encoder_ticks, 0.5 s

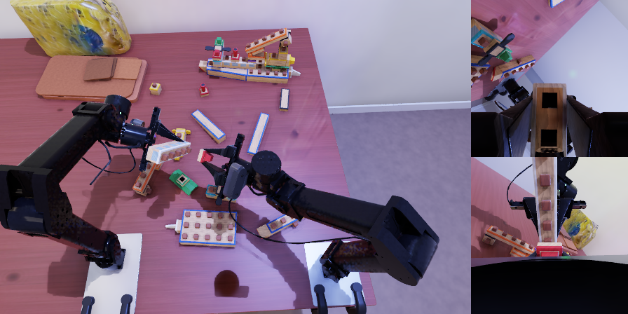R joints 51 80 35 38 -13 -40, 235 49 202, 43 90 -12, 74 -27 61, 31. L joints -5 91 64 -58 69 -54, 266 126 195, -2 -93 -38, 73 -27 63, 31. Camera -110 -43 851, 47 2 -88, 4 -100 0
2626,2956,2449,2476,1897,1596,31,1996,3080,2775,1383,2829,1438,31

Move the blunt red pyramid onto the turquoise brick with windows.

2651,2932,2518,2246,1953,1610,0,2145,3039,2659,1284,2819,1621,0
